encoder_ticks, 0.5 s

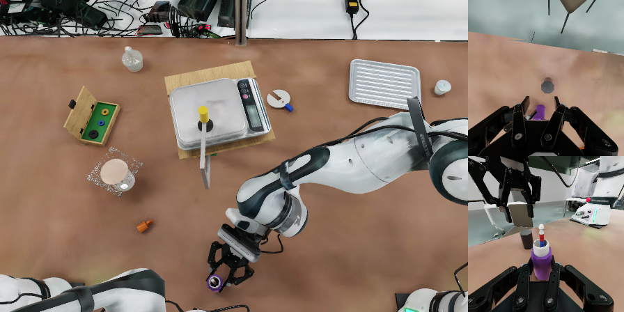R joints 17 51 48 -122 59 144 -146, 66 60 48, -75 53 -40, 58 81 -1, 41. L joints -5 -16 -94 -144 -26 144 94, -42 65 123, 1 -3 -100, -16 99 -3, 60. Camera 3 0 1023, 42 2 -91, 3 -100 -1
2237,2623,2596,656,2724,3685,392,41,1994,1862,982,406,1755,3687,3116,60

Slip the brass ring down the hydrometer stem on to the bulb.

2237,2623,2596,656,2724,3685,392,0,1778,1820,1275,385,1748,3585,3172,60
